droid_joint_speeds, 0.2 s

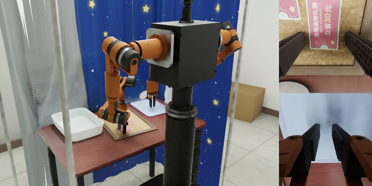R joints 143 -79 -117 -58 29 104 27, 514 -277 47, -1 0 -100, -18 -98 1, 19. L joints -105 -99 148 -88 -8 103 41, 386 99 15, 0 0 -100, -98 20 0, 61. Camera -815 964 804, 72 -60 -34, -64 -77 0

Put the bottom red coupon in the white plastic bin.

[0.11, 0.02, 0.06, -0.22, 0.03, 0.32, 0.06, 0.72, 0.01, 0.00, 0.00, 0.04, 0.01, -0.05, 0.01, 0.14]
